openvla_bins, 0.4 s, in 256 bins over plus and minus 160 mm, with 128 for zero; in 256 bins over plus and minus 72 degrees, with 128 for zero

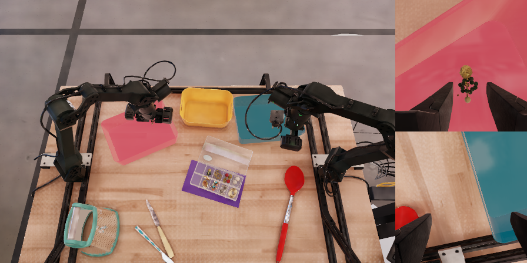R 311 5 998, 0 41 91, 22 -89 40, 70. L -183 -45 1158, 1 30 95, 99 9 -4, 29. Camera 1052, 0 -41 -91

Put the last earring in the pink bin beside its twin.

128 128 128 128 128 128 225 128 128 129 128 129 128 34
